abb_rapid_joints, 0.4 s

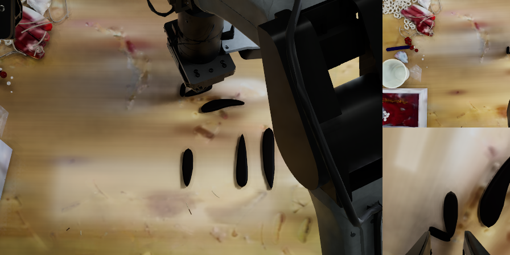R joints 27 123 93 -58 -1 93, 372 8 40, 4 3 -100, -91 -40 -5, 25. L joints 12 77 99 -84 5 12, 276 225 321, 49 1 -87, -1 -100 -2, 98. Camera -17 0 693, 43 2 -90, 2 -100 -1
T_ROB_R: MoveAbsJ [26.5,122.7,93.2,-57.9,-0.6,92.7], vmax, fine, tool0;
T_ROB_R: g_MoveTo 25.5;
T_ROB_L: MoveAbsJ [12.1,76.7,99.0,-83.7,5.4,12.1], vmax, fine, tool0;
T_ROB_L: g_MoveTo 98.2;

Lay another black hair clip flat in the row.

T_ROB_R: MoveAbsJ [26.5,122.8,93.3,-57.8,-0.1,92.6], vmax, fine, tool0;
T_ROB_R: g_MoveTo 26.4;
